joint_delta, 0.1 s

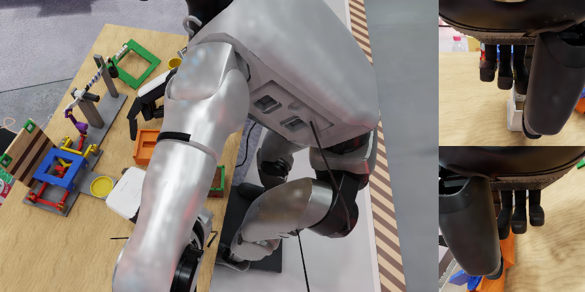R joints -22 -56 31 -8 -14 -6 -21, 164 -13 210, -18 78 -60, 98 22 0, 84, tips 10 61 195, -10 204 194, -14 79 131, -32 79 122, -51 87 115. L joints -31 86 -70 -33 17 30 53, 126 144 226, -22 -47 -86, -89 46 -3, 94, tips -45 -61 180, -69 -213 176, -50 -79 119, -66 -78 108, -83 -83 96. Camera -54 359 879, 8 -48 -87, -99 -17 0

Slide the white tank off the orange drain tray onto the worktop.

R500500500500499500500453t500500500i500500500m500500500 L466562493546575379471510t501501499i500498499m500500500
